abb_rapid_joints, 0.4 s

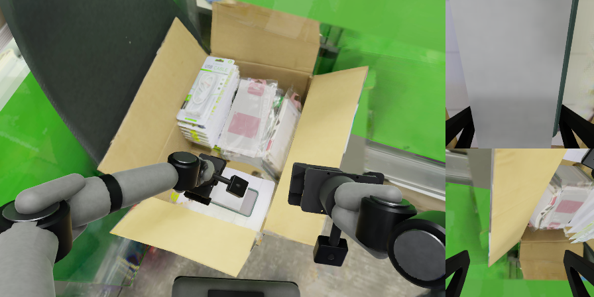R joints -111 67 -113 -132 -48 -6 -48, 337 -140 388, 53 -6 -84, 10 100 -1, 88. L joints -49 26 -84 -76 -8 24 -47, 410 88 75, -3 -7 -100, -94 33 0, 76. Camera 154 15 936, 39 4 -92, 5 -100 -3
T_ROB_R: MoveAbsJ [-111.3,66.7,-113.4,-132.3,-47.6,-6.1,-47.7], vmax, fine, tool0;
T_ROB_R: g_MoveTo 88.4;
T_ROB_L: MoveAbsJ [-49.4,25.8,-84.1,-76.2,-8.2,23.8,-47.3], vmax, fine, tool0;
T_ROB_L: g_MoveTo 76.1;

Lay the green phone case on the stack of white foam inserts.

T_ROB_R: MoveAbsJ [-111.3,66.6,-113.6,-132.2,-47.5,-6.0,-47.7], vmax, fine, tool0;
T_ROB_R: g_MoveTo 89.6;
T_ROB_L: MoveAbsJ [-49.3,25.4,-84.1,-75.6,-8.6,24.0,-47.4], vmax, fine, tool0;
T_ROB_L: g_MoveTo 90.0;
